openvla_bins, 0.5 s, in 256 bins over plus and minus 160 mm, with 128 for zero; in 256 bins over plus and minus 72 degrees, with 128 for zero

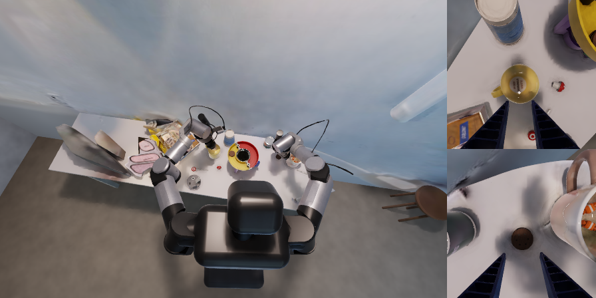R 383 41 1300, 20 22 95, 69 66 -30, 48. L -71 -28 1217, 26 26 93, 48 80 -36, 33. Camera 1270, -1 -40 -92

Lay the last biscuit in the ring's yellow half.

135 137 163 128 127 128 147 128 128 128 128 128 128 85
